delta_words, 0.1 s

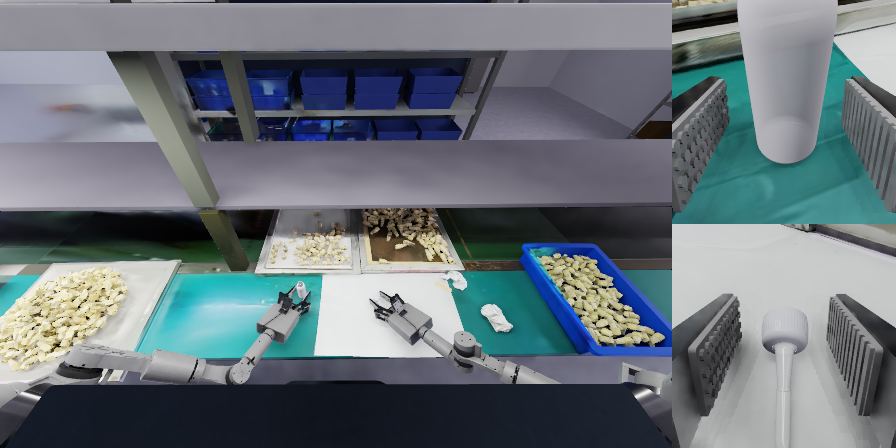R 155 799 378, -52 45 73, 81 0 58, 42. L -128 789 397, 33 40 86, 93 0 -36, 52. Base. Camera 818, 0 73 69, 100 0 0

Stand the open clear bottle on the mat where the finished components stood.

R right 1 up 4 near 3 cw 1 open 1 L right 1 up 8 near 8 tipaway 0 open 1 B500500499
